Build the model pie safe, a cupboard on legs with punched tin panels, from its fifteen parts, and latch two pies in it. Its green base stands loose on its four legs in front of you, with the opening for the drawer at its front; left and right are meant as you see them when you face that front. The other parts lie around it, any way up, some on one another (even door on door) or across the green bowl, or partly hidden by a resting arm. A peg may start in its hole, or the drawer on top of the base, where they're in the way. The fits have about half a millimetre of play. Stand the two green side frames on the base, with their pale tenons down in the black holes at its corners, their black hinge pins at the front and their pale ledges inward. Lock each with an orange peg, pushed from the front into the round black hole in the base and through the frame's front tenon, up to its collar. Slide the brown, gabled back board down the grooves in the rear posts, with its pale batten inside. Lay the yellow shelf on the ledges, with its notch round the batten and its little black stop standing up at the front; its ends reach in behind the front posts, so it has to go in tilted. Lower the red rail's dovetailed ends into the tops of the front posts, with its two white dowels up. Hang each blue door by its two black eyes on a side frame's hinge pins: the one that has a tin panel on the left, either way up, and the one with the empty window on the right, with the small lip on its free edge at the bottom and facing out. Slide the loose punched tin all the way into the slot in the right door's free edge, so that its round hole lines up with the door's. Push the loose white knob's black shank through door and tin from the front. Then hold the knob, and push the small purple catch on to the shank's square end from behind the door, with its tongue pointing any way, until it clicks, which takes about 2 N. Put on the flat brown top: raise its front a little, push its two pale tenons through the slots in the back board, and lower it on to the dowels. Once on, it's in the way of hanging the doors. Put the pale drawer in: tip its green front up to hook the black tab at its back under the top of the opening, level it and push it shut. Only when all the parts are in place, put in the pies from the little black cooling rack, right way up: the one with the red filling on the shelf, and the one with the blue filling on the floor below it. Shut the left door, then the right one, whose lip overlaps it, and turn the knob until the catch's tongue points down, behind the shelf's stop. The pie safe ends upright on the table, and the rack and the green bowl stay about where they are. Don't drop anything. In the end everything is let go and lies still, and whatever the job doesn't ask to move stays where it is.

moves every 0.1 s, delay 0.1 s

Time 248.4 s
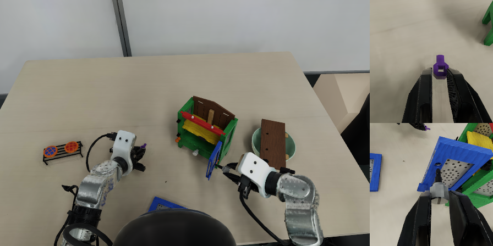C551 R527632323431550552545473585018e565632262 L471653352537548579593486465014e448634272

L487472473493505477490
L486472472493505477490
L486473471494505477490
L486473470494506476490
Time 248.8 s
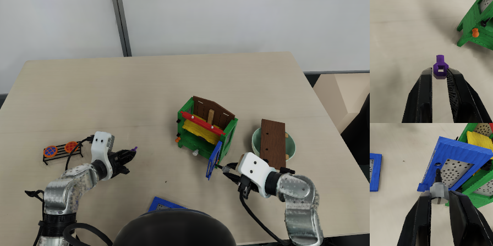C551 R527632323431550552545473585018e565632262 L466644343553543573584460463014e441632268

L487474470494506477490
L488474470494505477490
L493477472495502482490
L497478473497499486490
